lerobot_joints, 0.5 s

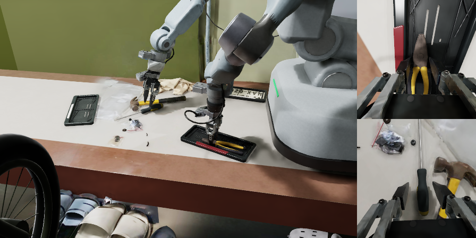R joints 0 74 -85 43 82 -30 -10, 586 -111 55, 21 19 -96, 67 -74 0, 49. L joints 19 -55 74 -89 -111 27 -49, 270 117 18, 1 -1 -100, -34 -94 1, 37. Camera 261 1202 754, 12 -85 -51, -99 -13 0
{"right_j1.pos": -0.1, "right_j2.pos": 73.8, "right_j3.pos": -84.7, "right_j4.pos": 43.2, "right_j5.pos": 82.3, "right_j6.pos": -30.2, "right_j7.pos": -9.6, "right_grip.pos": 48, "left_j1.pos": 19.5, "left_j2.pos": -55.3, "left_j3.pos": 73.5, "left_j4.pos": -88.9, "left_j5.pos": -110.8, "left_j6.pos": 26.9, "left_j7.pos": -48.9, "left_grip.pos": 36}

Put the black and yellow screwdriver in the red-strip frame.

{"right_j1.pos": -4.7, "right_j2.pos": 79.8, "right_j3.pos": -86.4, "right_j4.pos": 30.0, "right_j5.pos": 80.4, "right_j6.pos": -26.7, "right_j7.pos": -16.0, "right_grip.pos": 7, "left_j1.pos": 14.0, "left_j2.pos": -52.1, "left_j3.pos": 73.7, "left_j4.pos": -96.7, "left_j5.pos": -114.4, "left_j6.pos": 26.1, "left_j7.pos": -53.1, "left_grip.pos": 31}
